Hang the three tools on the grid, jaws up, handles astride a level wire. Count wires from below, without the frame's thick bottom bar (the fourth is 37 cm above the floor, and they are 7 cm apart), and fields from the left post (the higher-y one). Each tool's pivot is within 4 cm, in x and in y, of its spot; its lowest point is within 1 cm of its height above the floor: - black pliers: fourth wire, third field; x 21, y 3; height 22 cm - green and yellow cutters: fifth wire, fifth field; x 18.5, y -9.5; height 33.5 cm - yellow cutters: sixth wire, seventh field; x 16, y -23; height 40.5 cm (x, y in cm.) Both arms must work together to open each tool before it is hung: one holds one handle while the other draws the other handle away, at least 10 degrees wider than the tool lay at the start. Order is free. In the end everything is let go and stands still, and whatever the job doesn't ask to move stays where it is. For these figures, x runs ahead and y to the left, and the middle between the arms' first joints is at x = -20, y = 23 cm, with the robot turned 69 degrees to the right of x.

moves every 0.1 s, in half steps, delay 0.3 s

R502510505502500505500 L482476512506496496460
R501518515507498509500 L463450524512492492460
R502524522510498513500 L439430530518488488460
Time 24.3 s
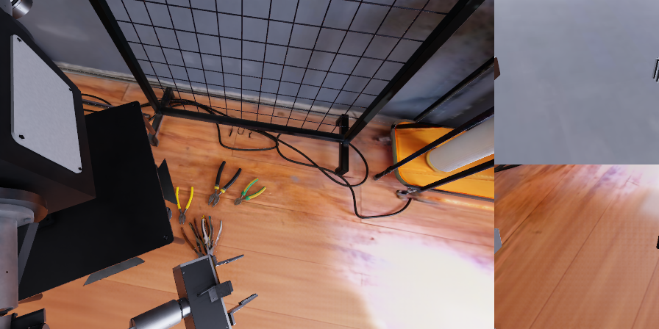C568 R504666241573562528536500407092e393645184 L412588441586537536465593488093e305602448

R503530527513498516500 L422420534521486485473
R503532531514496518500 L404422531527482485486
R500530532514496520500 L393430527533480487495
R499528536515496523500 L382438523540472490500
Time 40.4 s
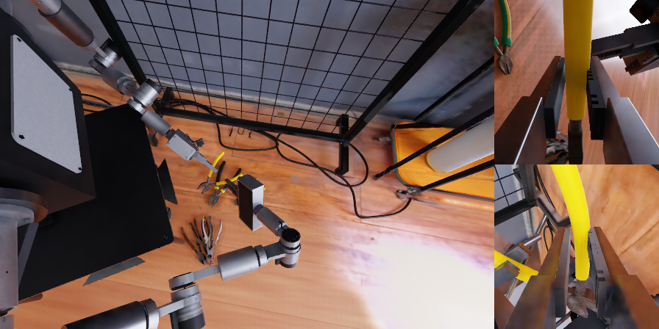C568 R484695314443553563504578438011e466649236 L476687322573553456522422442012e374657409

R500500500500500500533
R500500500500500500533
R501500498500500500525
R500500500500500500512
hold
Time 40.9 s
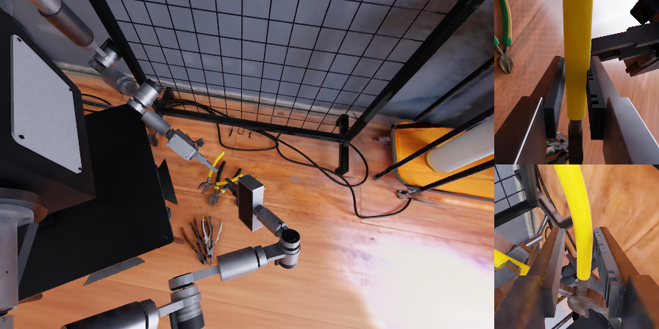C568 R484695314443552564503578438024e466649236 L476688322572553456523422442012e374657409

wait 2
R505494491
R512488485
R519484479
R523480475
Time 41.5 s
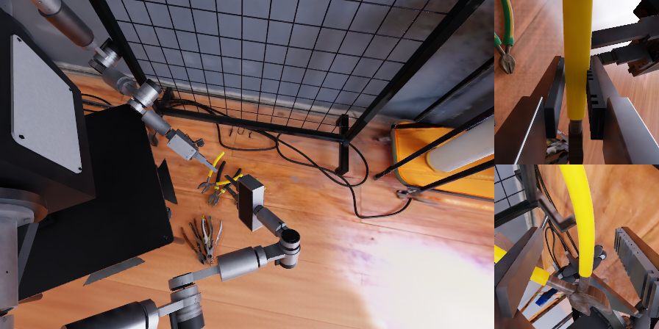C568 R484695314443552564503578438042e466649235 L476688322572553456523422442012e374657409

R527466474506492490500 L500488500487496501490
R529452475515484478500 L498476499473492504490
R526446482523478468500 L499468502465488508490
R520448486527472463500 L500464504458486507490
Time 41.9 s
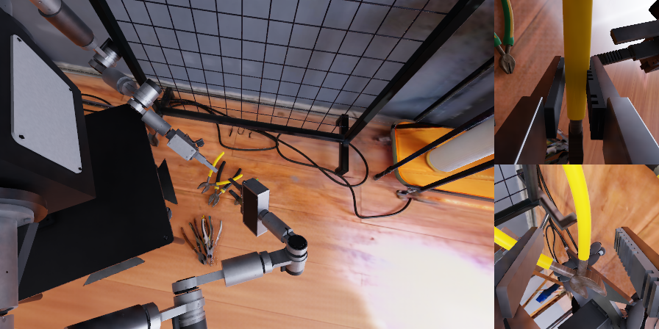C568 R488691310443553564505579439042e469647234 L476687322573553456523421444012e373657409

R514452492530470460500 L500462504458486509490
R508458495531468458500 L500462506460488510490
R503462497534468457500 L500464504459488512490
R503462497534468457500 L500466504461490513490
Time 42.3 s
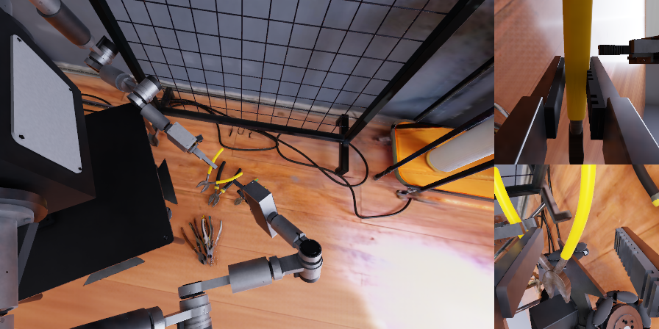C568 R494680306445555564535584458042e472645232 L476680322574543449531410469012e369657412

R501462496533468459500 L501466503463490513490
R501464496533470459500 L503466503464490514490
R500464496536468458500 L504466501462490515490
R500462496535468460500 L504468501461492517490
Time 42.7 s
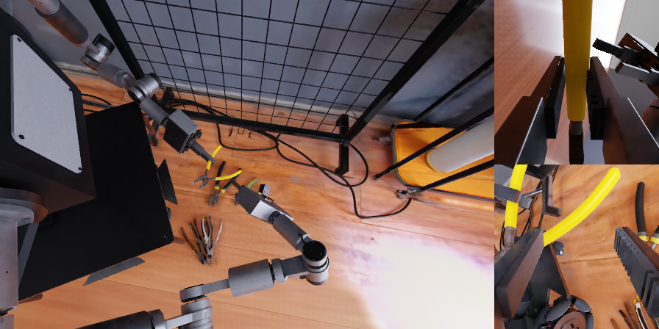C568 R495671305448556564567574491042e473645230 L476672323575534444541409499012e365657414

R498462495537468461500 L502468501463492518490
R498462495537470461500 L503468499465492519490
R496462494537470461500 L500470496464494520490
R494462493539470461500 L498470493462494520490
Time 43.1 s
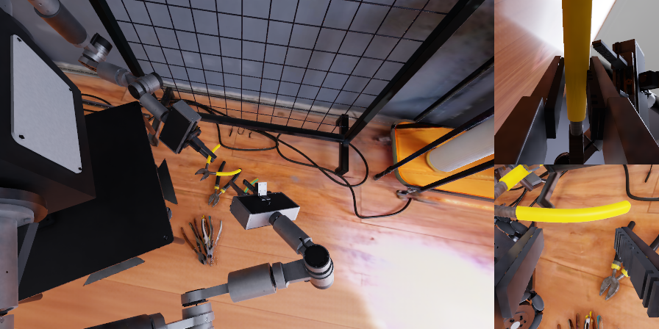C568 R495663305449554567584547526042e474645228 L477665323576527441550418527012e363657414

R493460495540472464500 L497470490462494520490
R491460495539472466500 L495472490464496520490
R491464495536476469500 L495472490469498520490
R493470495530480473500 L495478490474498518490
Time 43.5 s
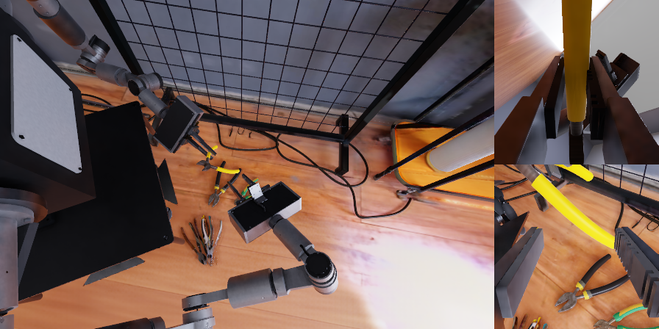C568 R493655304449549570583508555042e475644226 L477659322575521438559437550012e362658411

R493476495524484477500 L497480490478498513490
R495480496520488482500 L497484492481500510490
R499490497510494491500 L497492497490500505490
hold
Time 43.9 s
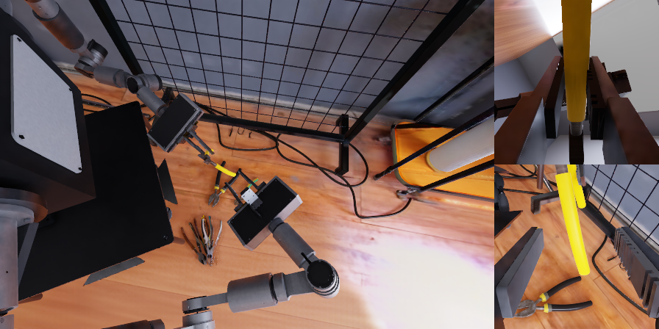C568 R492648302447543573571475566042e475644225 L476653320574518435565459563012e361659408

hold
hold
hold
R492504505
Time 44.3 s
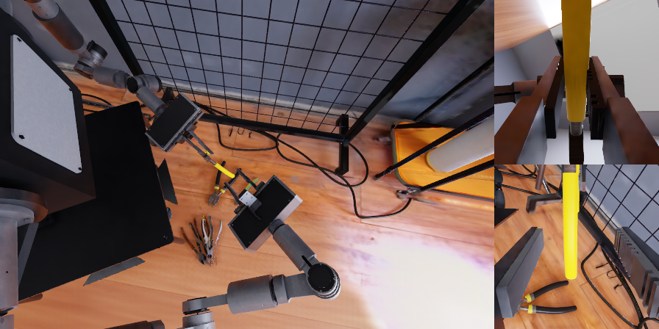C568 R491646302447542574566466567042e475645224 L476652320574515434566465566012e360659407

R485508511
R476512518499500502500
R472514523
R473514526499502502500
R477514527
R481510522
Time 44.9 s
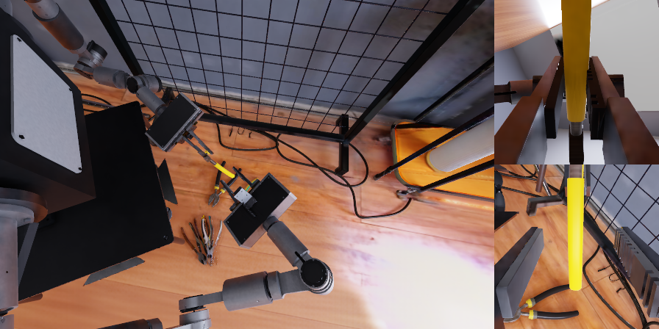C568 R488647305446541574566467567042e472646225 L476652320574515434566465566012e360659407

R485508518
R491506512
R495504509
R499502504500500500460
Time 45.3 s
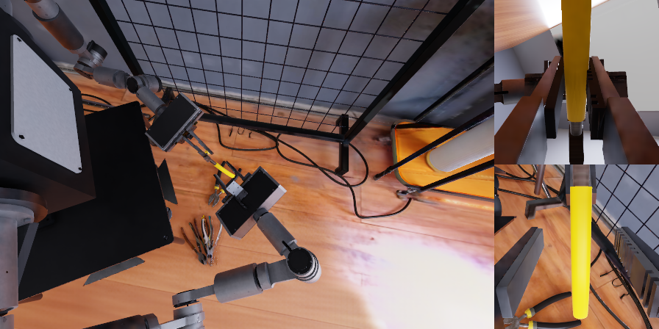C568 R483650309447541574567467566042e469649227 L476652320574515434566465566012e360659407

R500500500500500500460
R500500500500500500469
R500500500500500500482
R500500500500500500490
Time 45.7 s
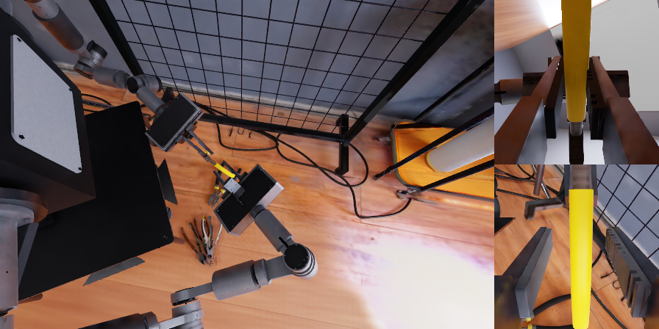C568 R482651311447541574567468567025e468649228 L476652320574515434566465566012e360659407

R500500500500500500490
R500500500500500500490
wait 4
L500500500500500500532
L500500500500500500532
L500500500500500500524
L500502500500500500511
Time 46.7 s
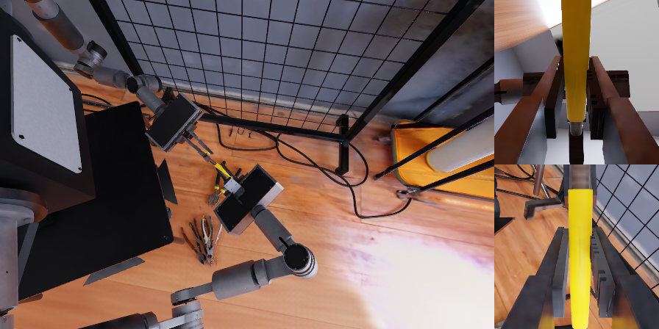C568 R482651311447541574567468566012e468649228 L476652320574515434566465566015e360659407

hold
hold
hold
L493498508
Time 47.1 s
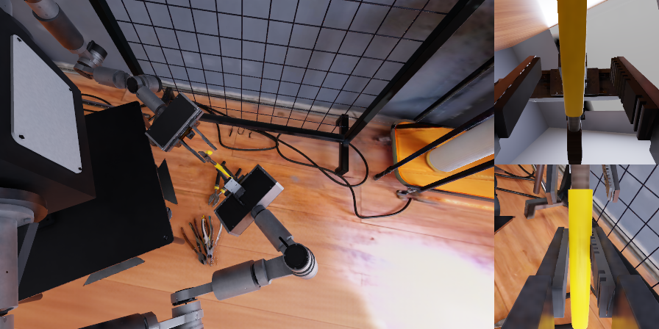C568 R482651311447542574567468567012e468649228 L476651320574515434566465567042e360659407

L483496515
L472496523
L467494530
R524486516496512505490 L468496528
R550472532493524508490 L471498525
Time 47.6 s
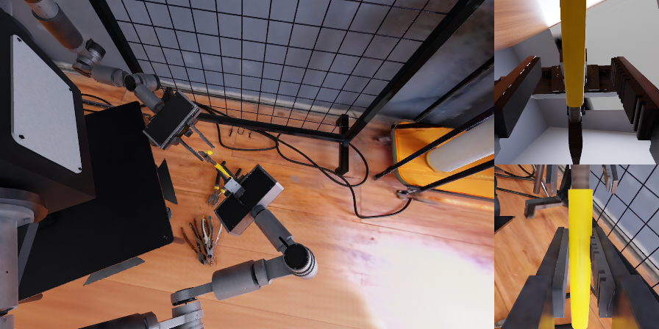C568 R482651311447542574567468567012e468649228 L474651321574515434566465566042e359659408

R563454554493534512490 L478498519
R566440568495540518490 L487498512
R544430586499536519490 L494500504
R527422601501534520490
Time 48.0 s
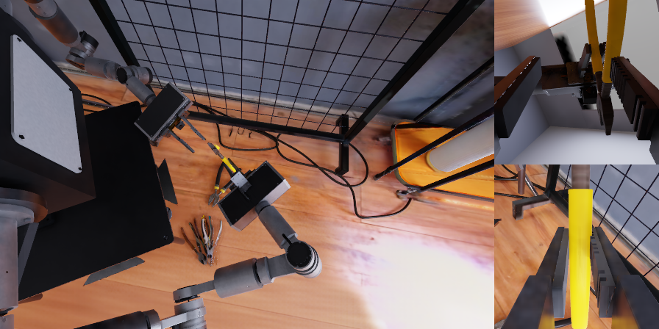C568 R489647316454542578577474559011e469648231 L467649327574515434566465566042e352657415

R518420603504534519490
R518420603507536516490
R514420602510536513490
R512420597513536511490
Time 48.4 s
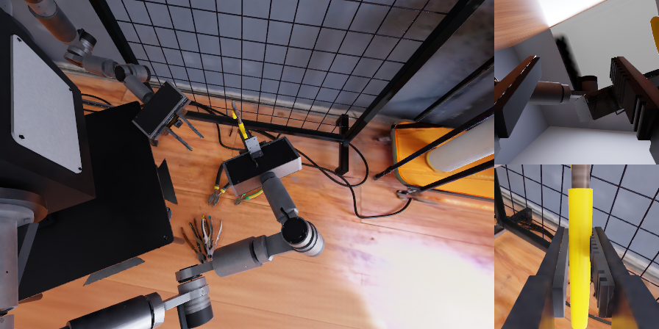C568 R498632335472538588593488535011e470644242 L466649328574515434566465566042e351656417

R506422588516534508490
R502428578517532507490
R499440558516526504490
R497448542516520502490
